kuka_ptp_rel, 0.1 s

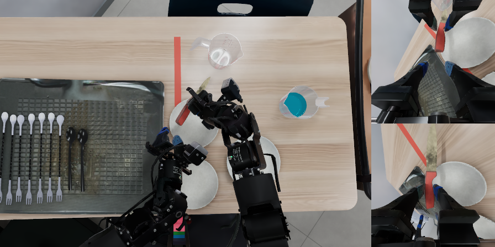R joints 41 3 -21 36 69 -28 -46, 405 -38 82, 31 45 -84, -55 -64 -54, 19. L joints -12 -10 58 79 25 22 50, 324 20 101, 82 1 -58, -45 -62 -64, 38. Camera 295 11 857, 7 -4 -100, 1 -100 4

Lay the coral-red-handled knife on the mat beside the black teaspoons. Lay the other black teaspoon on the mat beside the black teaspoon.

R: GRIP(0.0)
L: PTP_REL {A1 -0.82, A2 0.86, A3 0.75, A4 -1.60, A5 0.87, A6 -0.05, A7 -0.21}
L: GRIP(39.5)
